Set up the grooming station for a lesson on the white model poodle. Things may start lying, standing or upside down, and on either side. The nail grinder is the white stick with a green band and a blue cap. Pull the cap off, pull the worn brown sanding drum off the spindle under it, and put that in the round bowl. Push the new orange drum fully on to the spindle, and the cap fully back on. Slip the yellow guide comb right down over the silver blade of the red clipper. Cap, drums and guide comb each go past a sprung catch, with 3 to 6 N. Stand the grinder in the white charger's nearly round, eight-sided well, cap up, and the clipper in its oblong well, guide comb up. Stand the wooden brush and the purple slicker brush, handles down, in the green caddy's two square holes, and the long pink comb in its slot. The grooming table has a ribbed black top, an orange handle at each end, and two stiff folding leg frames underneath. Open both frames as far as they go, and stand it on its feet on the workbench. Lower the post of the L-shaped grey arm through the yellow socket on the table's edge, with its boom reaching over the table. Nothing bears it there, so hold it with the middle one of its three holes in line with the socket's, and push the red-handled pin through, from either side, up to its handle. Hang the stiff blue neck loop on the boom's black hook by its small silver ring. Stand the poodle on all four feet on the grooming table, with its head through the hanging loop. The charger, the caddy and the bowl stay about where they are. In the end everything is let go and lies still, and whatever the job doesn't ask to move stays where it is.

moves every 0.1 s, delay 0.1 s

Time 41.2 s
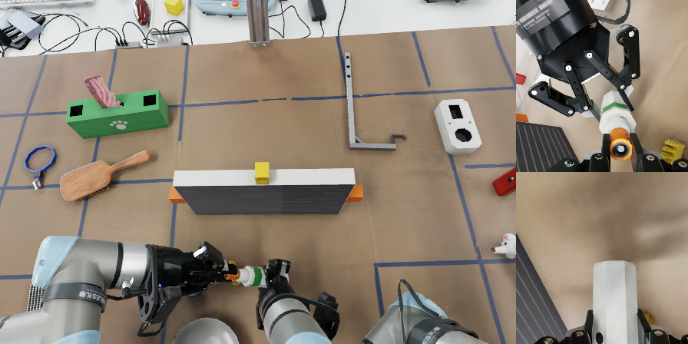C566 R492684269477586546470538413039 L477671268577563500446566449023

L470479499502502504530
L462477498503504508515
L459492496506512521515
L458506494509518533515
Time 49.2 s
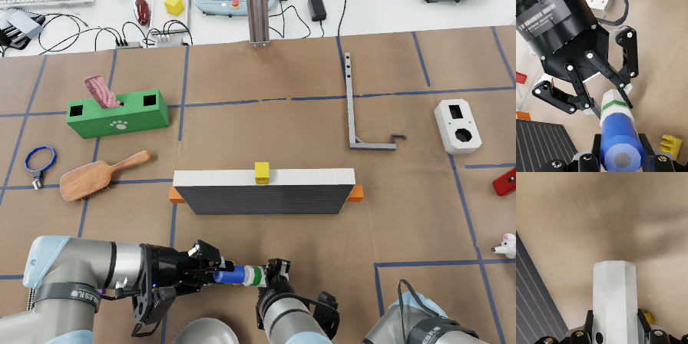C566 R492684269477586546470539413039 L476669269577564501445567449036

L507506499
L506505499
L505505499
L505504499
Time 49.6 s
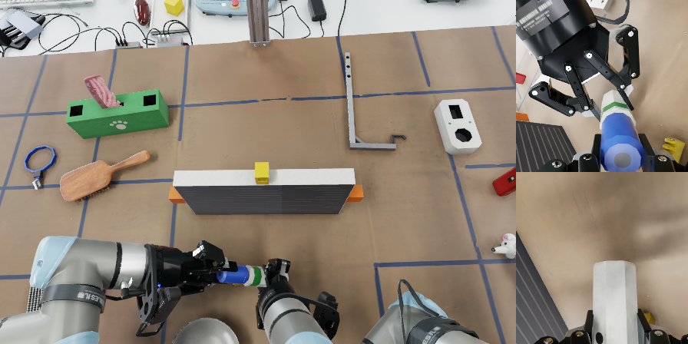C566 R492684269477586546470539413039 L477670269577564501445567449036

L505504499
L505504499
L505504499
L505504499
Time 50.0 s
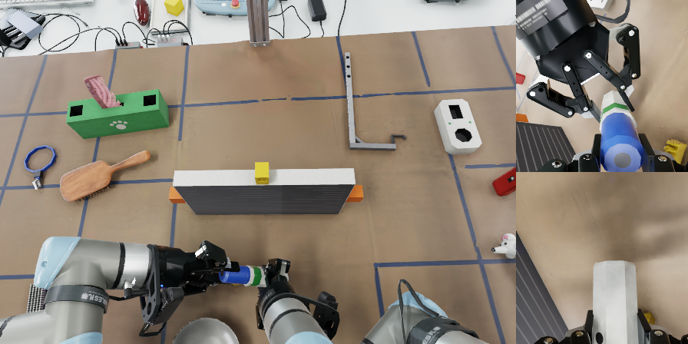C566 R492684269477586546470538413039 L478671269577564501445567449036

L505504498
R498499499 L500500500
R498498500 L500500500
R497498500 L499499500
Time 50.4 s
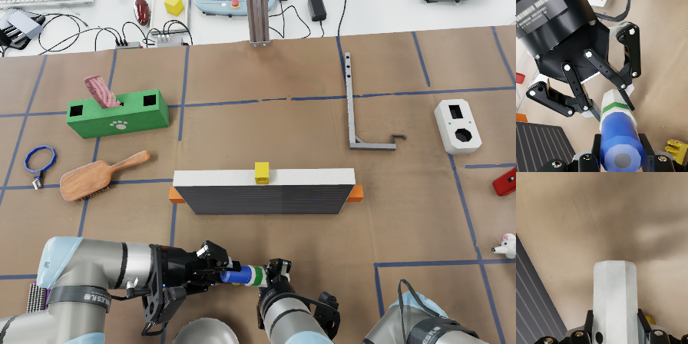C566 R493684269477586546470538413039 L479672269577564501445567450036

R497498500
R498498500
R498498500
R498498500
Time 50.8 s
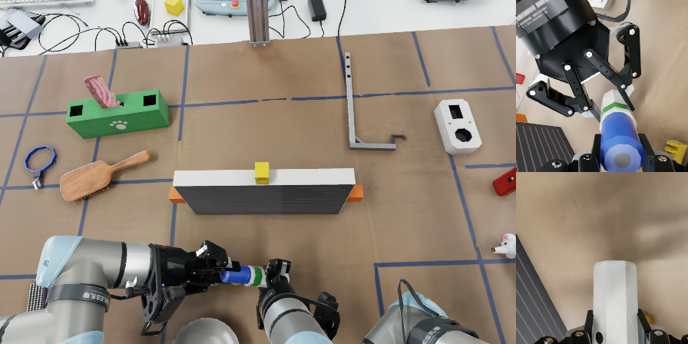C566 R493684269477586546470538413039 L478672269577564501445566449036

R498498500
R499498500 L500500500501500500518
R499498500 L500499500501500500518
R499499500 L490491500501500500518
